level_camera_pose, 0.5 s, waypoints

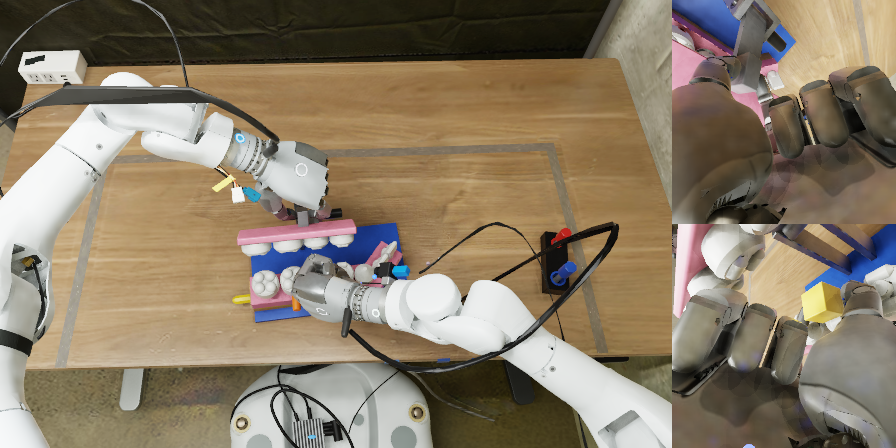R -32 908 334, -13 49 86, 99 4 13, 37, tips -66 -141 228, -62 -188 229, -31 -146 129, -10 -149 126, 9 -156 117. L -57 814 394, -3 98 18, 99 1 12, 15, tips -48 152 215, -48 178 218, -20 149 122, 1 151 118, 20 157 110. Camera 1036, 0 91 42, 100 0 0
R492727333487549586599504513037t500500500i500500500m500500500r500500500l500500500 L486704349497598518599501512015t500500500i500500500m500500500r500500500l500500500

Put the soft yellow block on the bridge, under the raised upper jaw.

R492725331487549586599504513039 L486704349497598518599501512000
